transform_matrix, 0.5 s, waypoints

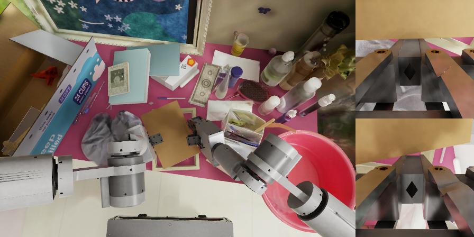R 557 -83 61, 53 28 -80, 78 22 59, 0. L 489 58 55, 17 3 -98, -90 -39 -17, 0. Camera 371 -45 775, 27 1 -96, 1 -100 -1
right matrix: -0.342 0.777 0.529 0.557 0.935 0.224 0.275 -0.083 0.096 0.588 -0.803 0.061; gripper: 0.000
left matrix: 0.393 -0.903 0.174 0.489 -0.918 -0.395 0.025 0.058 0.046 -0.170 -0.984 0.055; gripper: 0.000

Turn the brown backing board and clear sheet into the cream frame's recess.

right matrix: -0.224 0.778 0.587 0.547 0.970 0.120 0.212 -0.093 0.095 0.617 -0.781 0.059
left matrix: 0.276 -0.937 0.215 0.499 -0.960 -0.281 0.008 0.054 0.053 -0.208 -0.977 0.056
